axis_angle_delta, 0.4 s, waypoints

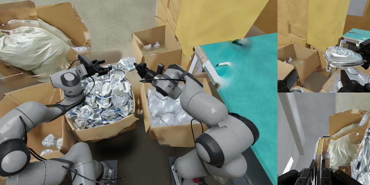R 585 2 815, 71 70 2, -4 7 -100, 15. L 596 181 830, 56 -79 -25, -80 -59 12, 88. Camera -107 -7 1551, 54 0 -84, -5 -100 -3

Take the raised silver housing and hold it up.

right position: 0.6 -0.5 1.7; rotation: 0.64 -0.41 -0.65 2.4; gripper: 0.0
left position: -1.2 -2.7 -1.1; rotation: -0.54 -0.55 -0.64 17.0
